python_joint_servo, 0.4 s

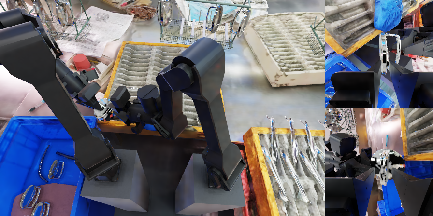R joints 51 119 22 79 -19 85, 201 185 221, 30 91 -30, -12 -27 -95, 32. L joints 35 116 68 -77 18 70, 203 242 220, -26 -56 -78, -38 -68 62, 11. Camera -118 -1 737, 54 3 -84, 6 -100 1
right.servo_j([0.895, 2.070, 0.378, 1.372, -0.338, 1.490])
right.gripper.move(0.032)
left.servo_j([0.619, 2.022, 1.191, -1.344, 0.313, 1.217])
left.gripper.move(0.011)

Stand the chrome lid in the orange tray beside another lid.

right.servo_j([0.882, 2.044, 0.347, 1.374, -0.349, 1.483])
left.gripper.move(0.004)
